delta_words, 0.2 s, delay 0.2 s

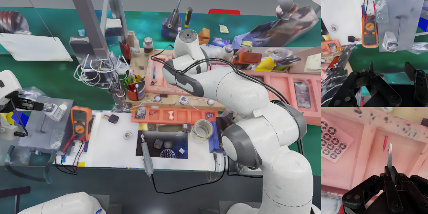R 100 961 596, -3 99 12, -98 -1 -19, 9. L -439 691 301, 6 95 30, -98 -1 21, 67. Camera 1075, 2 92 39, 100 -2 0

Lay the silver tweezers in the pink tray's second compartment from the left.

R left 7 down 12 tipnear 1 cw 3 close 9 L tipaway 0 open 1
